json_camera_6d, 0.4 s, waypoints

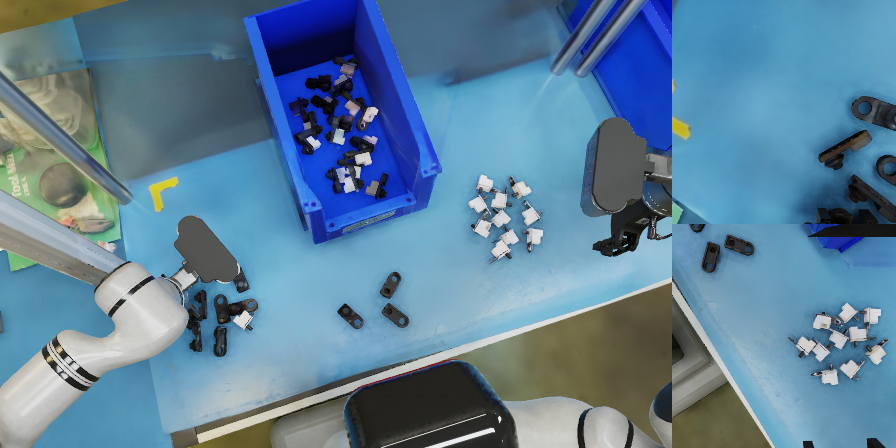R 357 4 743, 0 27 96, 23 -94 27, 47. L -242 122 884, -13 13 98, 65 76 -2, 28. Camera 908, 0 -27 -96
{"right": {"position": [0.357, 0.004, 0.743], "rotation": [-0.973, -0.223, 0.063, 0.232, -0.936, 0.266], "gripper": 0.047}, "left": {"position": [-0.242, 0.122, 0.884], "rotation": [0.747, -0.639, 0.182, 0.652, 0.758, -0.021], "gripper": 0.028}}

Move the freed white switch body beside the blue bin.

{"right": {"position": [0.356, 0.004, 0.742], "rotation": [-0.972, -0.225, 0.066, 0.234, -0.935, 0.266], "gripper": 0.045}, "left": {"position": [-0.242, 0.115, 0.860], "rotation": [0.747, -0.639, 0.182, 0.653, 0.757, -0.022], "gripper": 0.030}}
